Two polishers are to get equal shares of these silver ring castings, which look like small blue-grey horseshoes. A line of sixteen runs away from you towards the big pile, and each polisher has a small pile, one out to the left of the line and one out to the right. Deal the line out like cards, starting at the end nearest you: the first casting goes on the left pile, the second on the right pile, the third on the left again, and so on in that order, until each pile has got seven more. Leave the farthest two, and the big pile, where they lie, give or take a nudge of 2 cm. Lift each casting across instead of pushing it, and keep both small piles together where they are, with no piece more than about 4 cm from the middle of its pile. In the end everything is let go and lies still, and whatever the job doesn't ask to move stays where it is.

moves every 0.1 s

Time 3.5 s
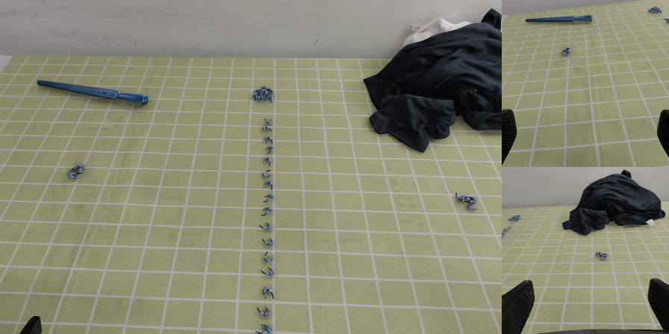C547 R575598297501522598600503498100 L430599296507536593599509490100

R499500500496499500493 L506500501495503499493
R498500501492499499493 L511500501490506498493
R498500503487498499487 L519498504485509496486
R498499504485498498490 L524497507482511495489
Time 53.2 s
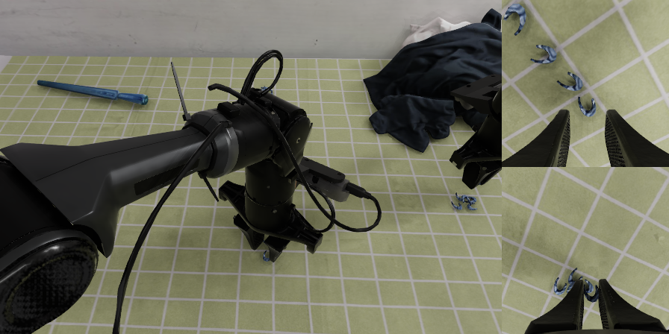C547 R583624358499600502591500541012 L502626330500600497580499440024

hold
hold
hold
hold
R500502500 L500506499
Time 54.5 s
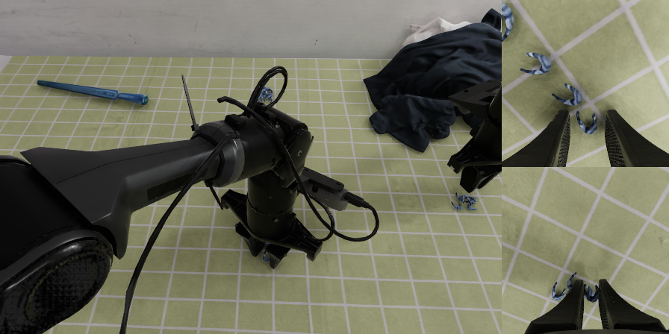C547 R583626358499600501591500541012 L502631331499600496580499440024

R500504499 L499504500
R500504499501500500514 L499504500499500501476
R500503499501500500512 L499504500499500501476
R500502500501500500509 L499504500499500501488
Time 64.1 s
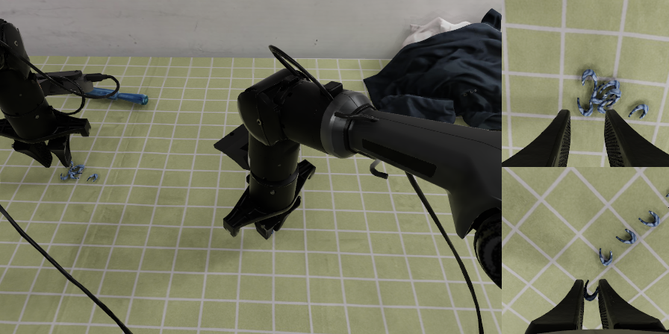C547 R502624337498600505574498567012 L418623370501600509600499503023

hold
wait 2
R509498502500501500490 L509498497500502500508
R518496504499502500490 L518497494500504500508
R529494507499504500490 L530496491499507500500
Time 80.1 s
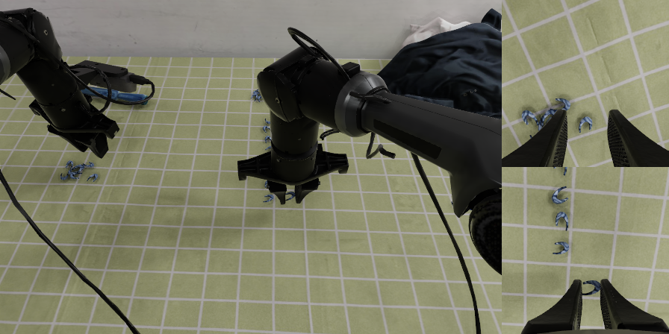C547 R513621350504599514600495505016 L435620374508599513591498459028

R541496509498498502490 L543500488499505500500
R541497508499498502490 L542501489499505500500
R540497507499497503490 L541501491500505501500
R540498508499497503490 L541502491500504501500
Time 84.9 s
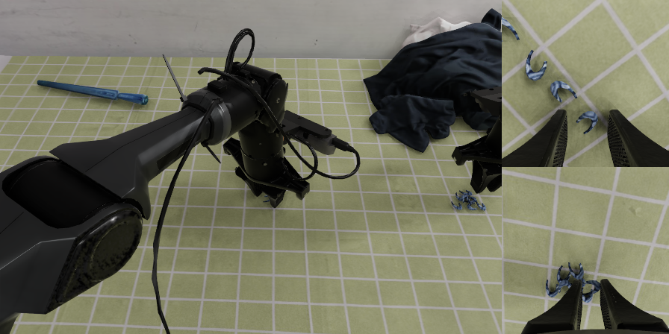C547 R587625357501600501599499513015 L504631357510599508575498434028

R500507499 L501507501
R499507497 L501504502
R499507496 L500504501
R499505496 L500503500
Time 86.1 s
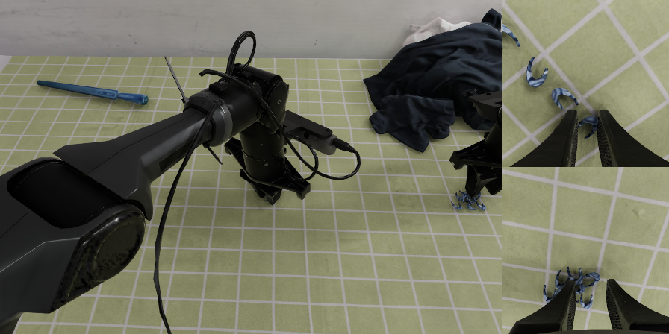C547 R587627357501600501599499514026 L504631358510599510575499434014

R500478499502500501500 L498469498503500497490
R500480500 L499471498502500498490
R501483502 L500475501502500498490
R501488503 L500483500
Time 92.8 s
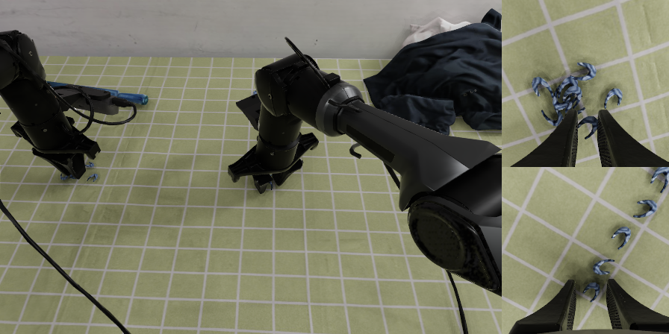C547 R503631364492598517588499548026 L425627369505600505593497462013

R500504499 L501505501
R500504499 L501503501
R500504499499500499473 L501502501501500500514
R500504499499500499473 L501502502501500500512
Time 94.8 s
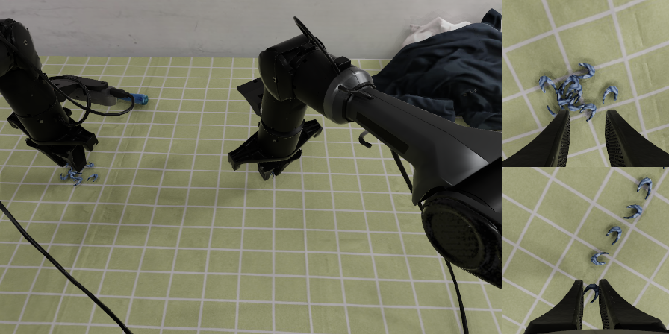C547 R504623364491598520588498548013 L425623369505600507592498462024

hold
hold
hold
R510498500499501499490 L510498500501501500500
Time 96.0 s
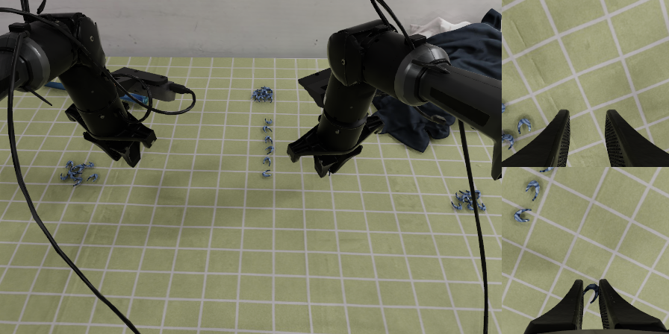C547 R527620362496599515592498540013 L449619369507599509590498455024

R544498499497504499490 L545500503504503498500
R544499500497504500490 L545500505504503499500
R544499499496504500490 L546501505504503499500
R544500499496504500490 L546503506504504499500
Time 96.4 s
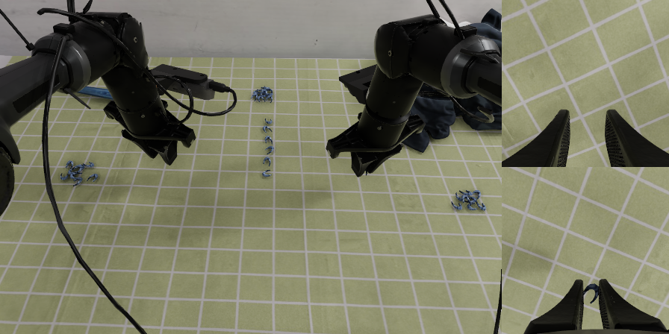C547 R541619362497599512594498535013 L464618369510599512588497452024

R545500498496504499490 L545506505503504499500
R545501496496504499490 L544508505503504499500
R545502495495505499490 L544508505503503499500
R545503495495505499490 L544509504503503499500
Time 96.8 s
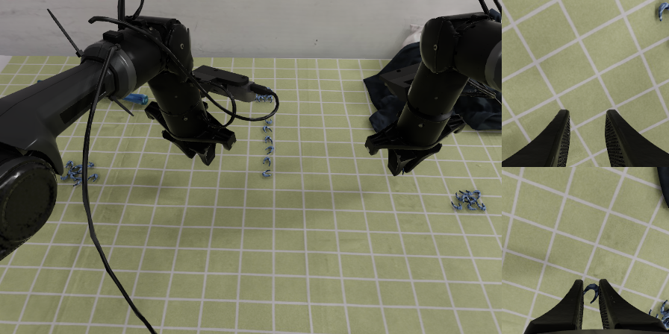C547 R556619362499599510596498529013 L479619369513598515585497448024

R545504495495504499490 L544509504504503499500
R542505494495504500490 L542511503503504500500
R537505494495503500490 L537511504503503500500
R530504494495503500490 L530510504502503500500
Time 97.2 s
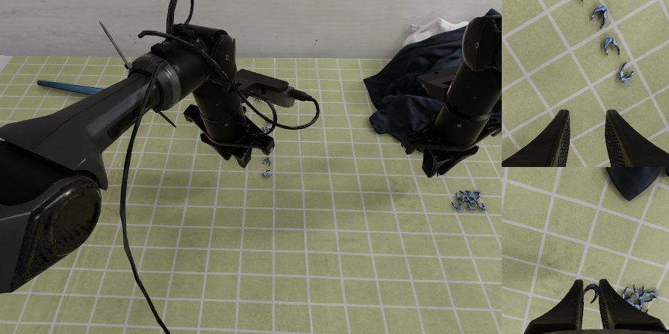C547 R569620361500600508597498525013 L493621369515597517583497445024

R524505494496502500490 L523511502
R520506494496502500490 L518511501501502501500
R517507495496501500490 L515511500
R515507495496501501490 L512510500
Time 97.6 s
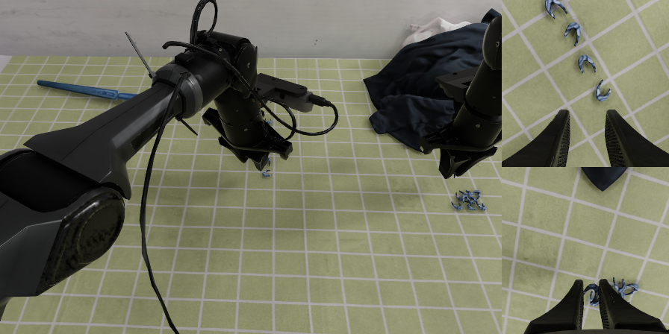C547 R575621361501600507597498522013 L499623369516597518582497443024

R512508495496501501490 L511509501501501501500
R511509495496501501490 L509509501
R510509495496501500490 L508509501
R510510495496501500490 L508510501501501500500
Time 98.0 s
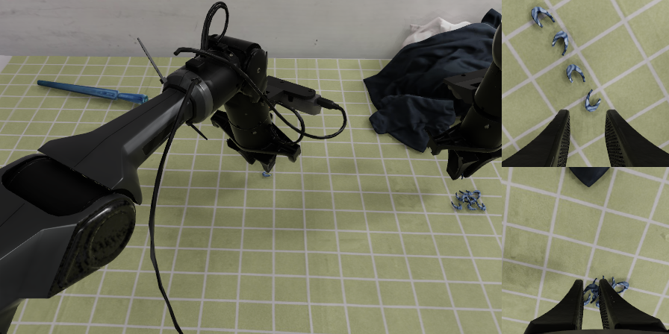C547 R577621361501600506598498521013 L502624370516597519582497443024

R509509494496501501490 L507509500
R507508494496500501490 L505508500
R505507495496500501490 L504508501
R503507495496500501490 L502508501
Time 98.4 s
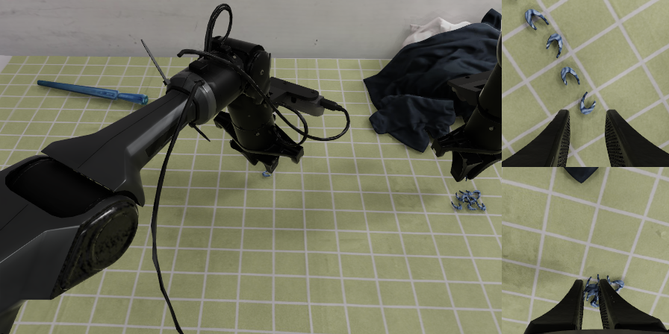C547 R579622360501600505598498521013 L503624369516597519582498443024

R502507495496500501490 L502508501
R502506496497500501490 L502507501
R502505496 L502507501
R502504497 L501507501
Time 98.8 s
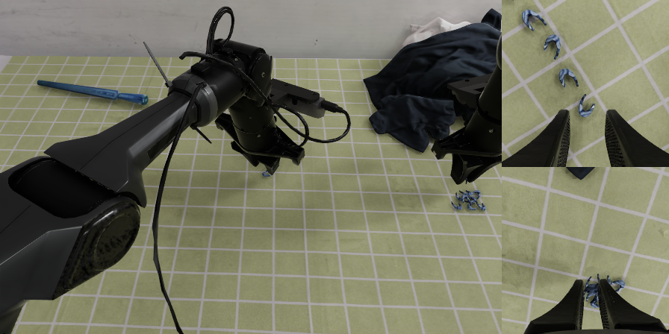C547 R579623360501600504598499521013 L503625370516597519582498442024

R501502498 L501505500
L500503500
hold
hold
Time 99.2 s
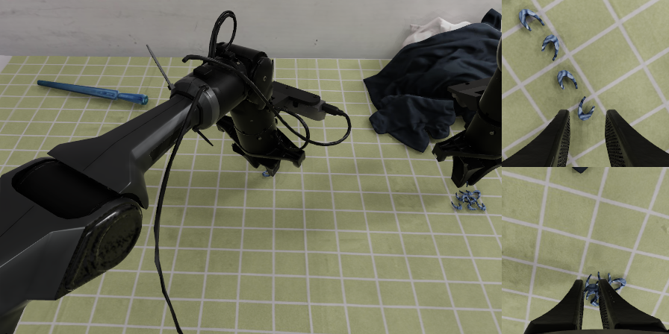C547 R579624359500600502598499521013 L503626370516597519582498442024

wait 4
R500503500 L500505501
R500505500 L500511501499500501500
R500507500 L501514502
R500509499 L501514503
R500510499 L502509503500500500500
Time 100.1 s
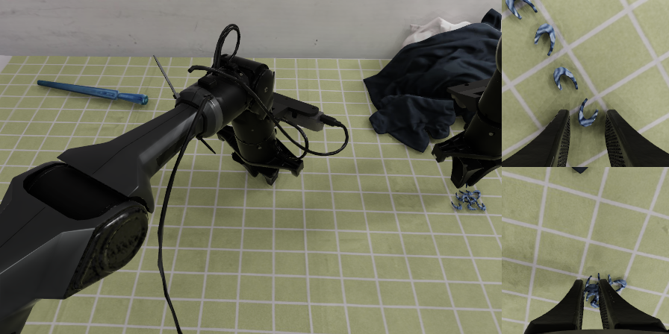C547 R579625359500600502598500521013 L503631369514597517582498442024

R500510499 L503504504
R500508500 L502504503
R500507500 L501503502
R500506500 L501503501
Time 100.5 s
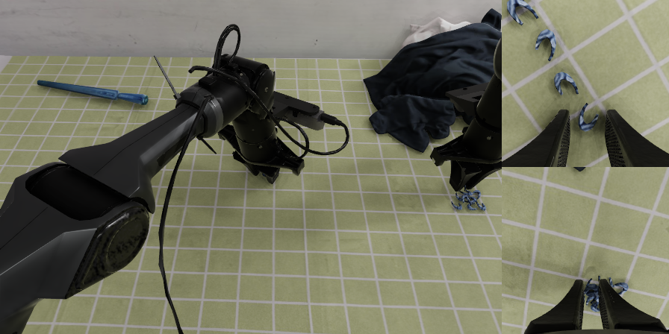C547 R579626359500600502598500521013 L503631370515597518582498442024

R500505500 L501503501
R500504500500500500514 L501504501500500500476
R500503500500500499512 L501503501500500500476
R500503500501500500509 L501503500499500500489
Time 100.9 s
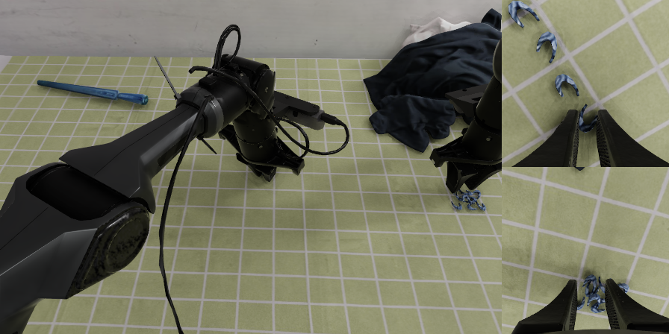C547 R579627359500600501598500521024 L503631370515597518582498442012

R500502500 L501503500499500500489
L500503499499500500489
L499503499
R500488501 L500486499501500499490
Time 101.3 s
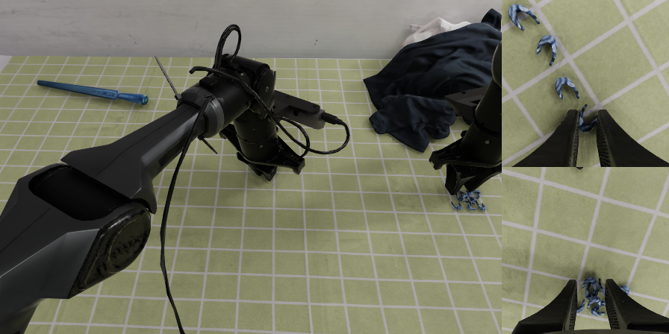C547 R579628359500600502598500521024 L503631371515597519582498442012

R500477500502500500500 L500469499503500498490
R500478500 L500471499
R500483500 L499474499
R500490500 L499481499
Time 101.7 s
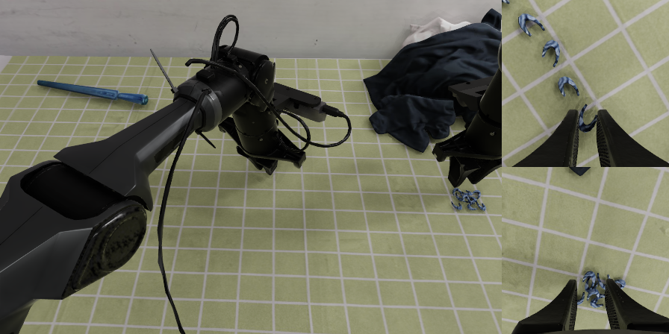C547 R579624359500600504598499521024 L504627371516597520582499442012

R500494500 L499486499
R500494500 L499487499
R500494500 L499487499
R500495500 L499488499
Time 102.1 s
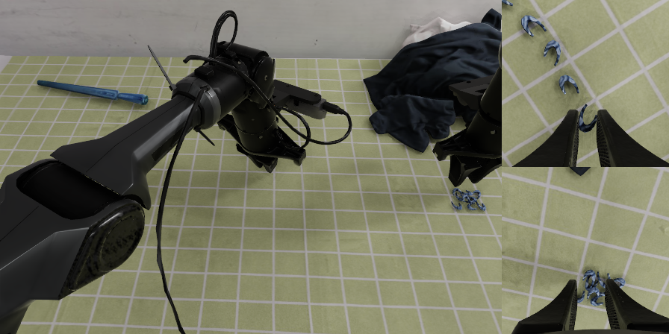C547 R579623359500600504598499521024 L504625371516597521582499442012

R500496500 L499492500
R500497500 L499497500
hold
hold
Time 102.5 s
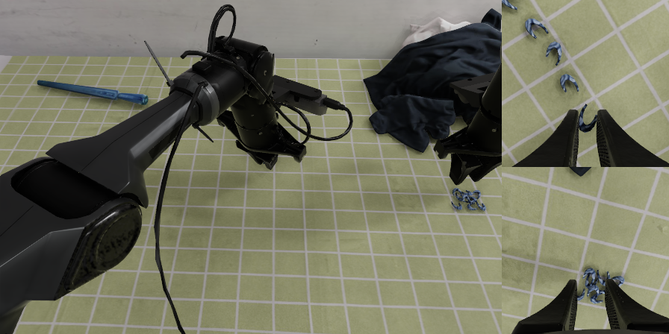C547 R579622359500600504598499521024 L504624370516596521582499442012

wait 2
R491498502501499500500 L490499501499499500490
R482496504 L481497501
R471495506503498501500 L469494502499497501490
R462495507504497501500 L462492505500496501490
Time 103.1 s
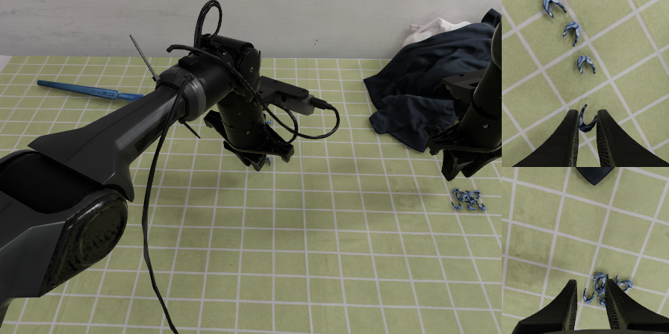C547 R575621360500600505597499523024 L497623370514597518583498445012

R458496508504497501500 L460492507500495500490
R457496509505498501500 L459493508501495500490
R457496510505498502500 L459494507500496500490
R458498511505498502500 L460495507500496500490
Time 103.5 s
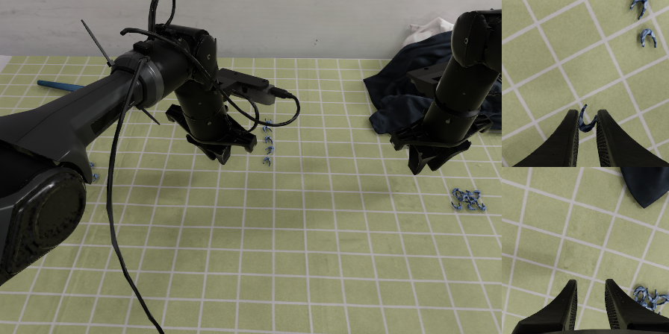C547 R561618362498600509597499526024 L483621371512598518587498450012

R458500511505497502500 L460496507500496500490
R457503511505498501500 L460497506500496500490
R457505510505498501500 L460497506500496500490
R457506511505498501500 L459497506500496500490
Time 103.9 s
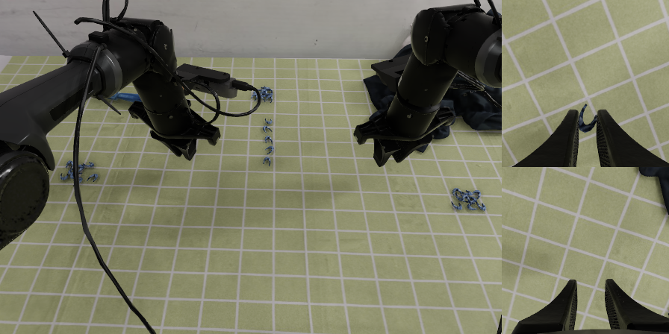C547 R548617366496599514596500529024 L469620373510598516590498456012

R458506511505497501500 L459498506500495500490
R459506511505497501500 L459499505500495500490
R460507511505497501500 L459500505500496500490
R460507511505497500500 L459500505500496500490
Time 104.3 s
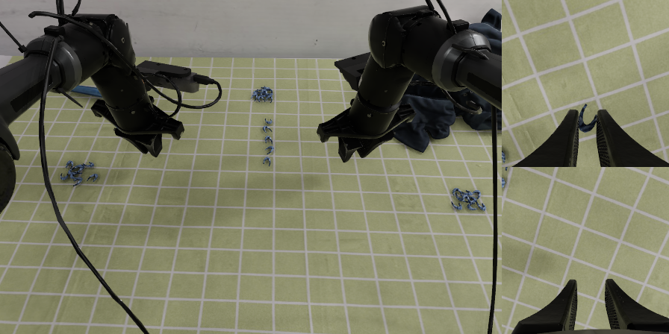C547 R535618369494598519595500532024 L455620374508598516592498462012

R459508511505497500500 L459500505500496500490
R459508511505497500500 L459501504499496500490
R459509510505497501500 L459502503499496500490
R460511508504498501500 L459504502498496500490
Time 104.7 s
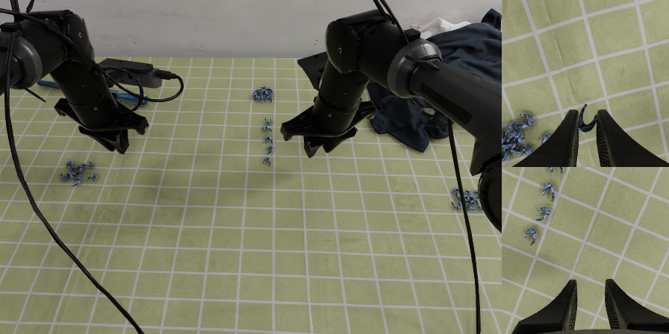C547 R522619373491597524594500535024 L441620376507599515595498468012

R462512507504498500500 L461505503498496500490
R467512507503498500500 L466507503498497500490
R473512505502498500500 L472507504499498500490
R478511503502498499500 L478507504499498500490
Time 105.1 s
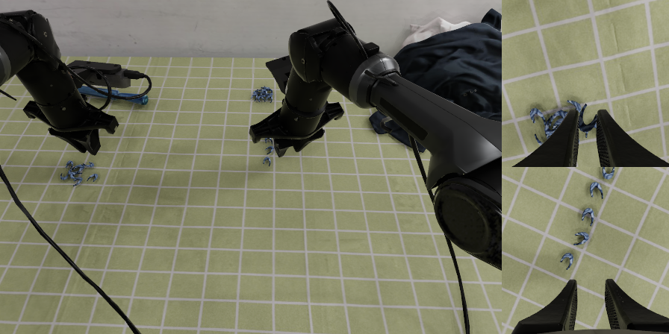C547 R511621375489595528593500538024 L430621376506599514596498473012

R483511502 L483506503
R486511502 L486505503
R489510501501499499500 L488505503499500500490
R490510500 L490505503
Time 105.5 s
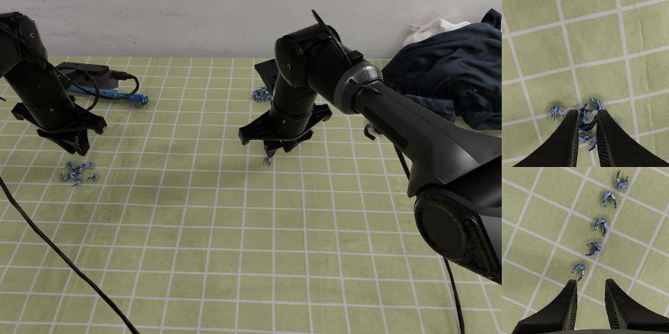C547 R507622376489595529592499538024 L425622377505599513597498474012

R491510501 L491505503500499500490
R490510502 L491505503
R490510501501499499500 L491506503
R492510500 L492506502
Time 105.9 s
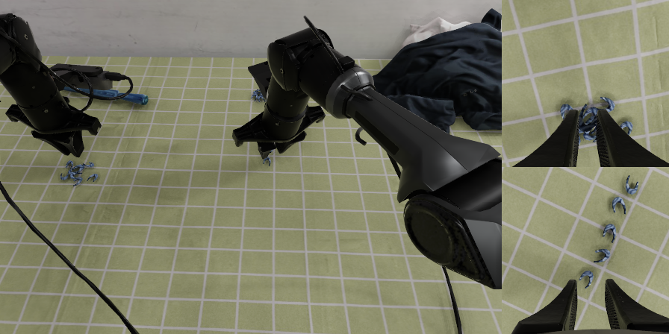C547 R505624377488595530592499539024 L423623377505599513597498476012

R495508499 L495505503
R497507499 L497504503
R498506499 L498504503
R498506500 L499504503
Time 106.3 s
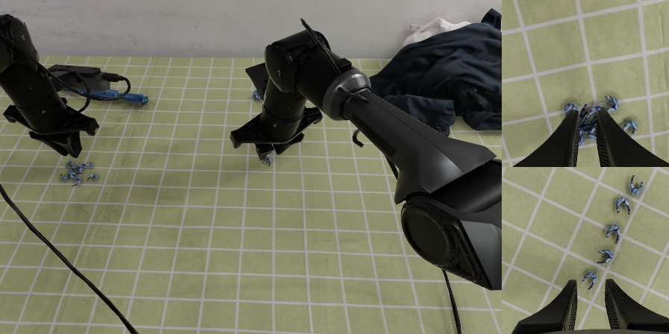C547 R504624377488595530592499539024 L422623377505599513597498476012

R498506500 L499504503
R498506500 L499503503
R498504500 L499501503
R499502501 L499499503
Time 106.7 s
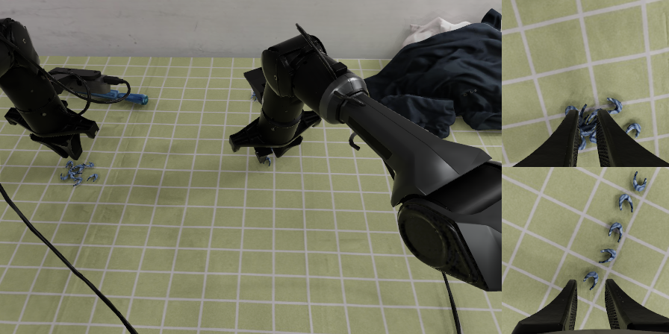C547 R504625376489595529592498539024 L422625377505599512597498475012

L500498502
hold
hold
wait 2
R500505501 L500502501
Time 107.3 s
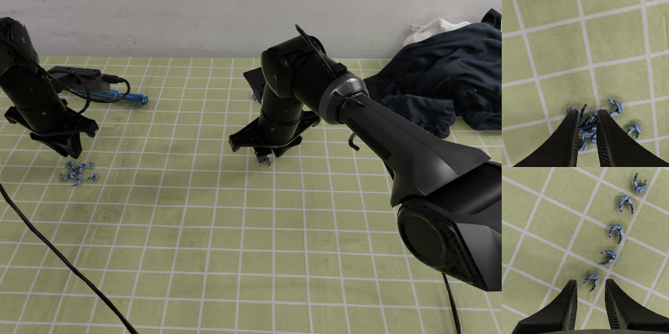C547 R504626377489595530592498539024 L422624378505599513597498475012

R499510503 L500505501
R499513503 L500507501
R500515502 L500508500
R500510502 L500509499
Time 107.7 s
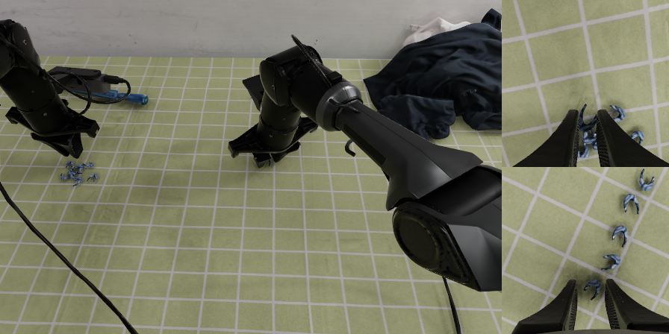C547 R503629378489595530592498540024 L422625379505599514597498475012

R500507501 L500509498
R500505500 L500510497
R501504499 L500509496
R501503499 L501508495
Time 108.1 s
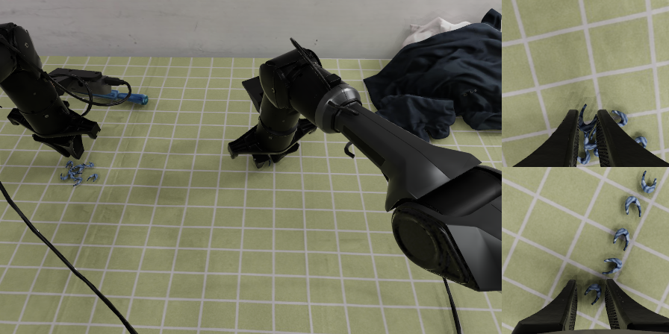C547 R503630378489595531592498540024 L421626379505599515597499475012

R501503498 L501507495
R501503498498500499476 L501506496497500500514
R501503498498500499476 L501505496498500500513
R501503498498500499487 L501504496498500500509
